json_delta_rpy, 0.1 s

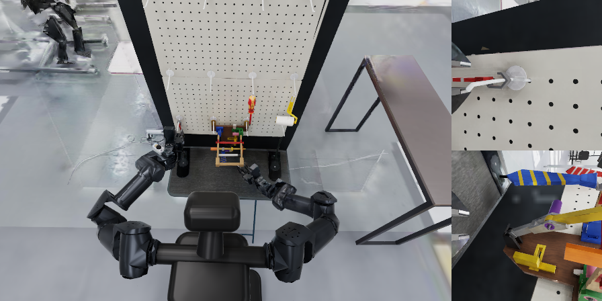R 540 -113 187, 77 59 -25, 63 -76 16, 20. L 630 218 356, 96 -3 -29, -3 -100 0, 23. Camera -149 -43 1369, 55 1 -83, 3 -100 1

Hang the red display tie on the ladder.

{"right": {"grip": 0.18}, "left": {"position": {"x": 2.1, "y": 0.4, "z": -1.9}}}
